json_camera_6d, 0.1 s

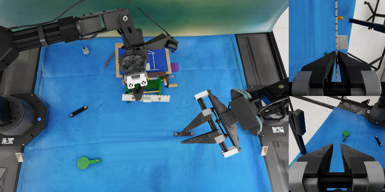R 98 98 482, -88 43 19, -39 -90 21, 12. L -16 -3 563, 17 86 48, 12 46 -88, 2. Camera 771, 0 -36 -93
{"right": {"position": [0.098, 0.098, 0.482], "rotation": [-0.261, -0.116, -0.958, -0.390, -0.895, 0.215], "gripper": 0.012}, "left": {"position": [-0.016, -0.003, 0.563], "rotation": [0.979, -0.203, 0.028, 0.120, 0.462, -0.879], "gripper": 0.002}}

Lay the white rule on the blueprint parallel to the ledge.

{"right": {"position": [0.071, 0.087, 0.475], "rotation": [-0.142, -0.047, -0.989, -0.288, -0.954, 0.086], "gripper": 0.016}, "left": {"position": [-0.014, -0.005, 0.562], "rotation": [0.978, -0.209, 0.023, 0.118, 0.455, -0.882], "gripper": 0.000}}
